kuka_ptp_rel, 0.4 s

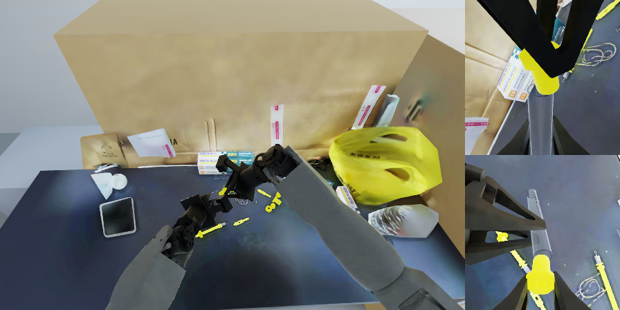R joints -28 -19 39 95 14 -49 67, 566 71 156, 10 63 -77, 98 -20 -3, 21. L joints -5 26 -21 -112 -34 27 21, 566 129 121, 86 -28 -43, -51 -47 -72, 19. Torso joints -310. Base. Camera 159 60 742, 69 0 -72, 0 -100 1

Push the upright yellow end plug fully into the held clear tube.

R: PTP_REL {A1 0.70, A2 1.89, A3 -1.22, A4 -0.02, A5 3.85, A6 -0.12, A7 1.35}
R: GRIP(0.0)
L: PTP_REL {A1 0.02, A2 0.00, A3 0.02, A4 0.04, A5 -0.16, A6 0.04, A7 -0.10}
L: GRIP(0.0)
